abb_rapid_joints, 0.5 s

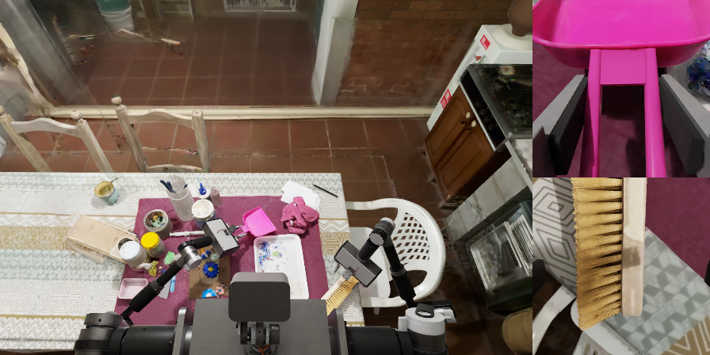R joints 123 -60 -105 -115 67 134 -86, 274 -317 128, -16 17 -97, 72 70 1, 82. L joints -92 -76 136 -119 -14 55 7, 488 95 87, 49 -65 -58, -82 -56 -6, 32. Camera -85 -9 1349, 56 0 -83, 0 -100 0
T_ROB_R: MoveAbsJ [122.8,-60.0,-105.1,-115.2,67.3,133.5,-86.4], vmax, fine, tool0;
T_ROB_R: g_MoveTo 82.0;
T_ROB_L: MoveAbsJ [-91.8,-76.2,135.9,-118.9,-14.0,55.2,7.2], vmax, fine, tool0;
T_ROB_L: g_MoveTo 32.1;

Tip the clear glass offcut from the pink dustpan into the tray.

T_ROB_L: MoveAbsJ [-86.0,-84.9,133.7,-115.5,2.4,51.6,-0.7], vmax, fine, tool0;
T_ROB_L: g_MoveTo 21.8;
